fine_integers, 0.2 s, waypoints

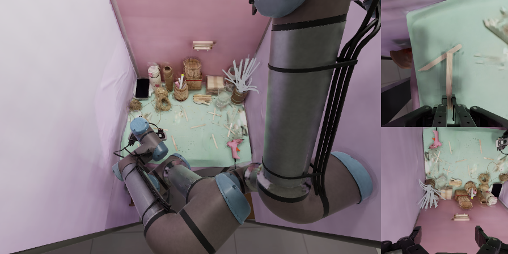R 384 -233 724, 48 0 -88, 1 100 1, 88. L 237 190 43, 0 -1 -100, 97 -23 0, 9. Camera -91 3 999, 44 -4 -90, -3 -100 2
38447,-23304,72413,228,26394,75,8758,23653,18954,4332,24625,19448,-91,904

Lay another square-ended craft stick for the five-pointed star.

38447,-23304,72414,228,26394,75,8760,25600,9397,4745,24020,20195,-38,837
